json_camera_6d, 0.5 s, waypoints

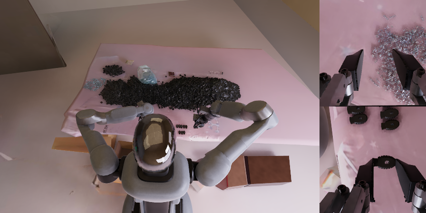R 274 154 1357, -34 49 81, 19 -80 56, 29. L -103 103 1383, -6 27 96, 84 -50 19, 40. Camera 1273, 0 -56 -83
{"right": {"position": [0.274, 0.154, 1.357], "rotation": [-0.921, -0.346, -0.181, 0.190, -0.803, 0.564], "gripper": 0.029}, "left": {"position": [-0.103, 0.103, 1.383], "rotation": [-0.536, -0.821, 0.196, 0.842, -0.505, 0.189], "gripper": 0.040}}

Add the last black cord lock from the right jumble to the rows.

{"right": {"position": [0.217, 0.194, 1.369], "rotation": [-0.934, -0.250, -0.254, 0.059, -0.812, 0.581], "gripper": 0.022}, "left": {"position": [-0.242, 0.087, 1.396], "rotation": [-0.823, -0.567, -0.045, 0.494, -0.751, 0.439], "gripper": 0.040}}
